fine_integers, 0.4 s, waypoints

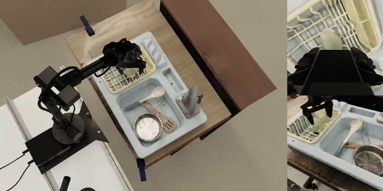R 279 65 107, -1 -1 -100, 86 -52 0, 56. Camera 110 -278 1031, 16 25 -96, 84 -54 0
27925,6520,10744,27302,15405,-191,5600

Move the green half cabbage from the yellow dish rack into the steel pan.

27506,7428,10433,27079,15870,-64,5600
